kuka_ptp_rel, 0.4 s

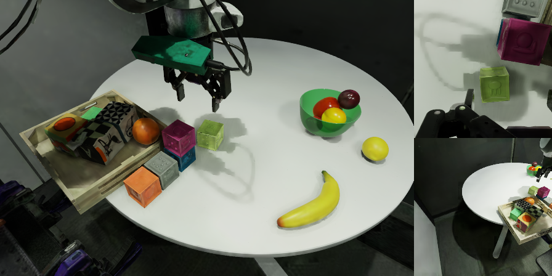R joints 17 24 -27 -124 19 146 -31, 561 -99 148, 3 0 -100, -14 99 0, 86. Camera 202 -407 492, 57 45 -69, 60 -80 -3

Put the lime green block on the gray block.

PTP_REL {A1 -2.96, A2 5.37, A3 2.82, A4 4.57, A5 1.62, A6 0.67, A7 -2.78}
GRIP(85.8)
